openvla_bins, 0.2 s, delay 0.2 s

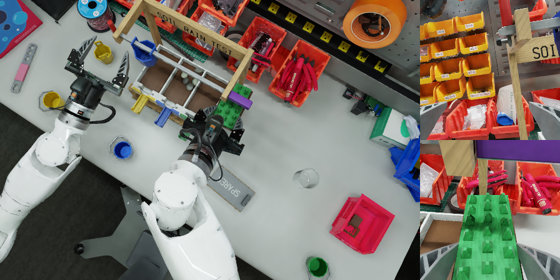R 39 -59 747, 38 -62 69, 90 43 -10, 58. L -253 -233 761, 47 -88 -2, 88 46 8, 81. Camera 921, 0 -18 -98

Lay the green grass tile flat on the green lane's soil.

117 123 146 128 128 132 142 128 128 128 128 128 128 255
